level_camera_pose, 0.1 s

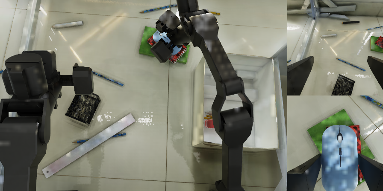R 119 799 421, -28 92 29, 69 -1 72, 52. L -183 592 236, -2 65 76, 100 1 2, 86. Camera 883, 4 96 27, 100 -5 0
R530700355472592529569499572052 L454648309498565576600501502086

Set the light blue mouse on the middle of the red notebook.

R533706359471592527566499575012
